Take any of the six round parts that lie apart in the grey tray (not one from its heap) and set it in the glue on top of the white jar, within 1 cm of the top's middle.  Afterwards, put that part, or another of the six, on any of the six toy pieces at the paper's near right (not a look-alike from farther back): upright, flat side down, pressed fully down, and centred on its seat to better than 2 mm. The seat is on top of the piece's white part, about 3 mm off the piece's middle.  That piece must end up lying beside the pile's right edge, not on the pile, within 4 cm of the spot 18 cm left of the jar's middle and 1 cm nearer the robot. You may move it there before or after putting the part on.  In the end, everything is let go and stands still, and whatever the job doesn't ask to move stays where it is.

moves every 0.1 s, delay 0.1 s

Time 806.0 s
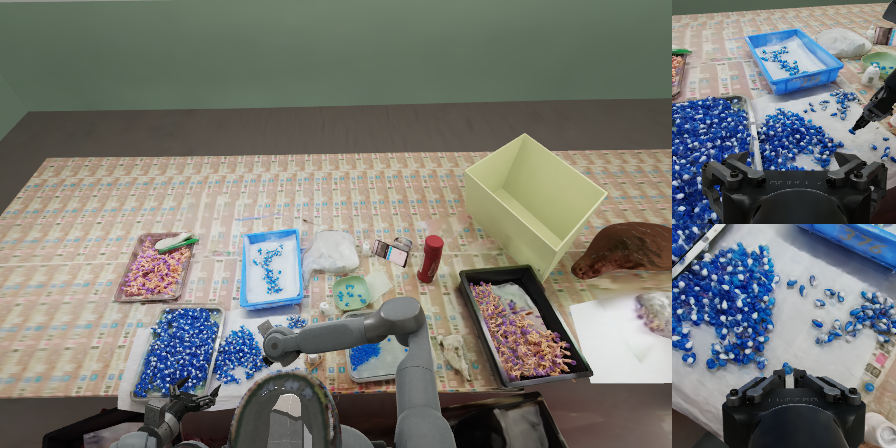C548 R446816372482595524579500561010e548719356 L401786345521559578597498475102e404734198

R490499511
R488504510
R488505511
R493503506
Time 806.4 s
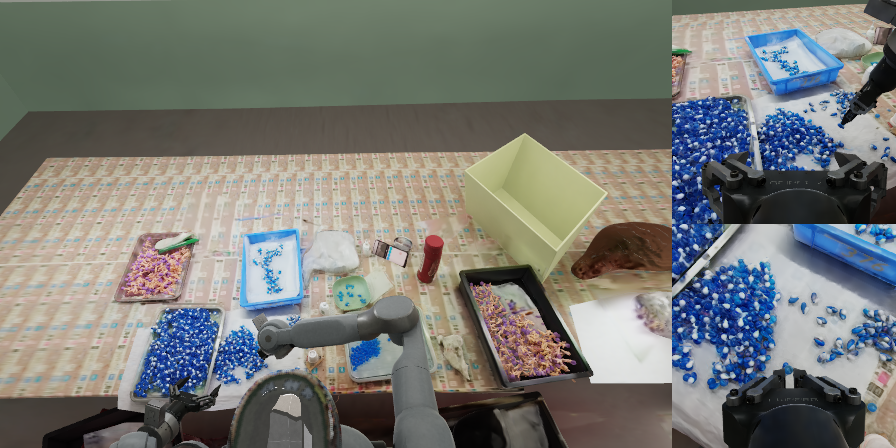C548 R441816376482595524579500561010e543718357 L401786345521559578597498475102e404734198

R496504504
R495506502
R496507502
R497507501
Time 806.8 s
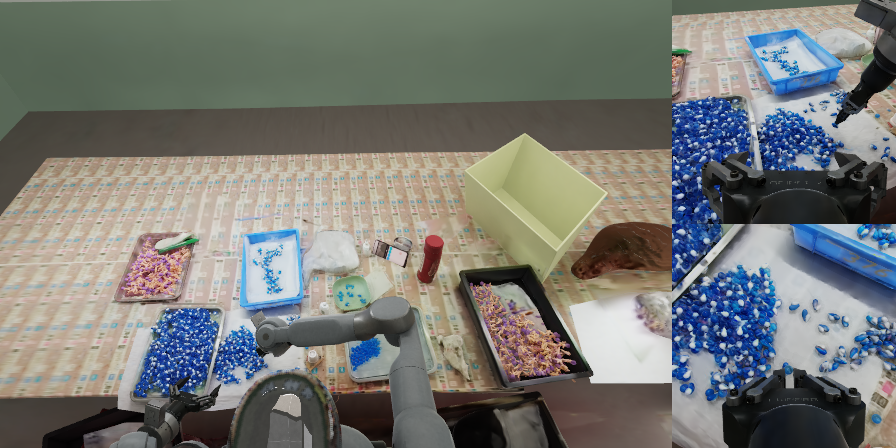C548 R440817379481595524580500561010e541719356 L401786345521559578597498475102e404734198

R497507501
R497506500e494498501
R497506500e495500500
R498504501
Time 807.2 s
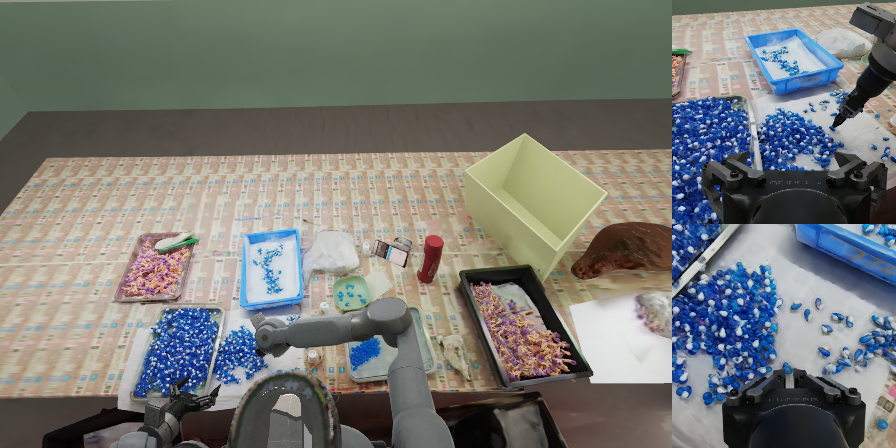C548 R439820379481595524579500561010e540720356 L401786345521559578597498475102e404734198

R498502500
R498500499
R498500499
hold
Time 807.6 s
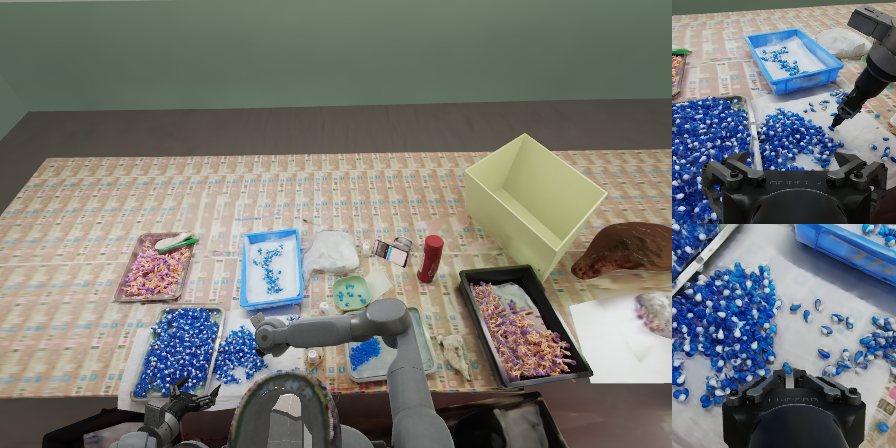C548 R439821379481595524579500561010e539721356 L401786345521559578597498475102e404734198

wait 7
R500500500500500500514
R500499500500500500508
R502487497500500500505
R503475495
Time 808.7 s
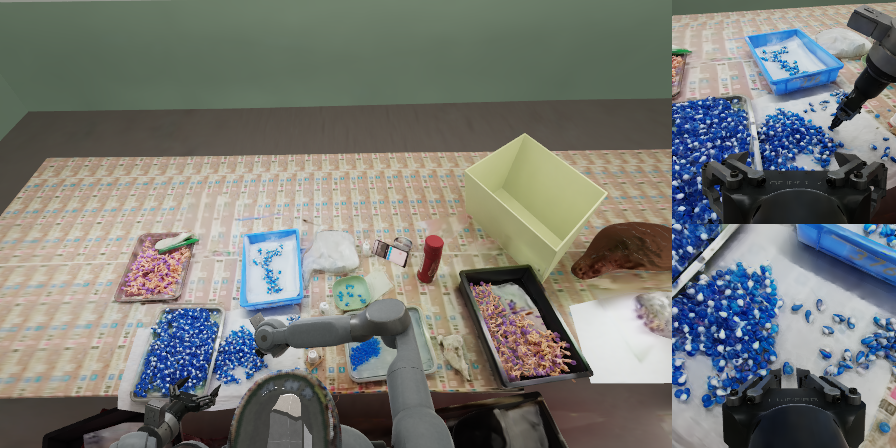C548 R439820379482595524579500561018e540720356 L401786345521559578597498475102e404734198

R506472491
R510475487
R507486490
R502494497
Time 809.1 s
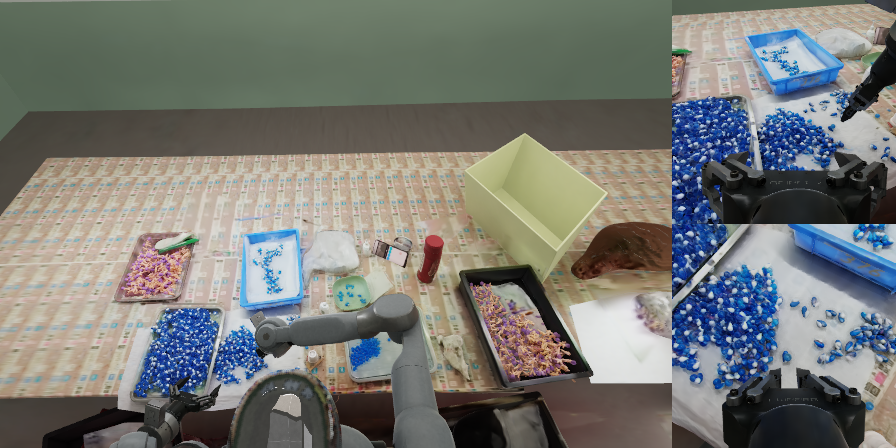C548 R441811375482595524579500561018e543716357 L401786345521559578597498475102e404734198

hold
hold
hold
hold
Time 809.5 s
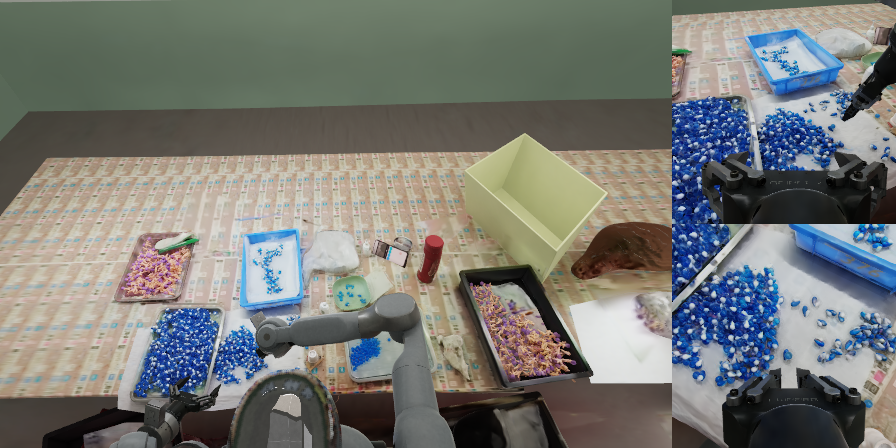C548 R442810375481595524579500561018e544716357 L401786345521559578597498475102e404734198

hold
hold
hold
hold
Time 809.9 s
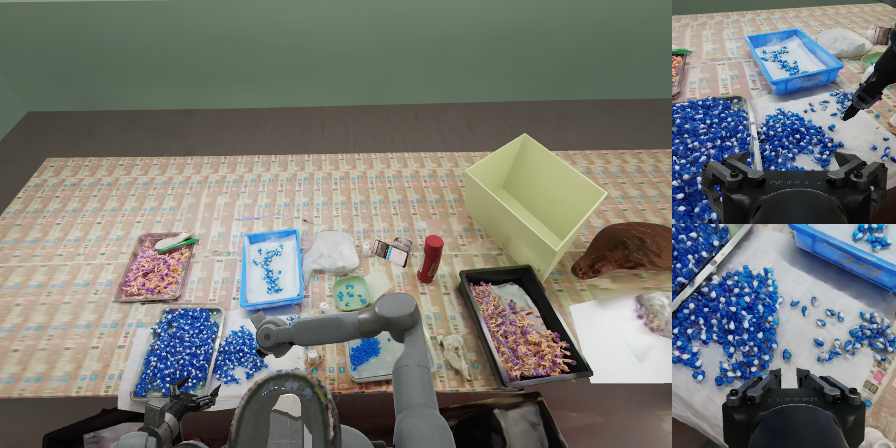C548 R442810375481595524579500561018e544716357 L401786345521559578597498475102e404734198

hold
hold
hold
hold
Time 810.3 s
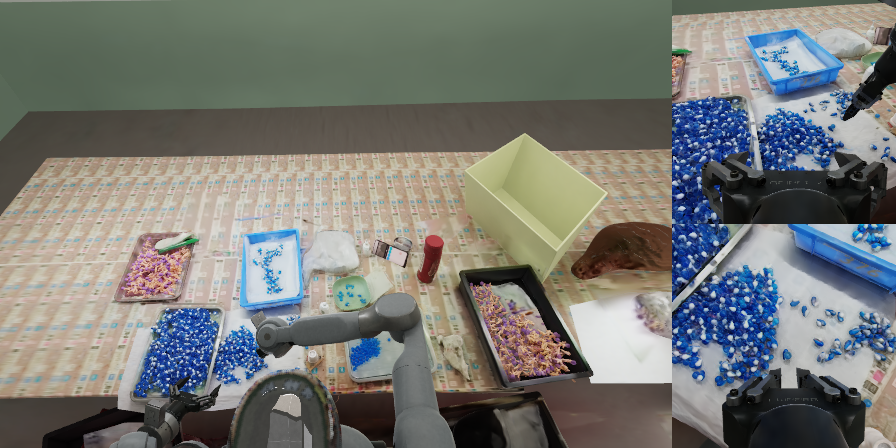C548 R442810375481595524579500561018e544716357 L401786345521559578597498475102e404734198

done
